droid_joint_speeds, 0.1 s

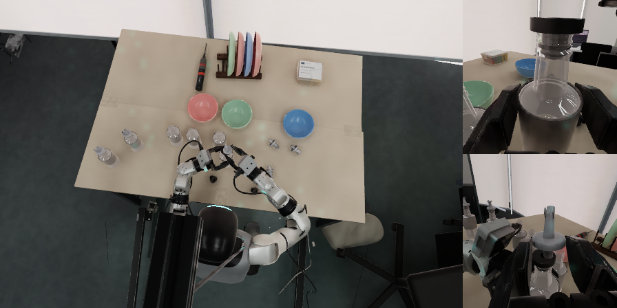R joints -47 -46 24 -29 59 27 -2, 316 14 239, 56 83 1, 82 -56 8, 32. L joints -29 11 8 -6 -10 21 -57, 334 24 146, 48 -88 4, -88 -48 3, 53. Camera -32 -43 1367, 29 4 -96, 15 -99 0

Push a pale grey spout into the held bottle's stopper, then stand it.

[0.00, 0.28, 0.15, 0.15, -0.20, -0.17, -0.12, 0.75, -0.01, -0.01, -0.01, 0.00, 0.00, 0.02, 0.01, 0.48]
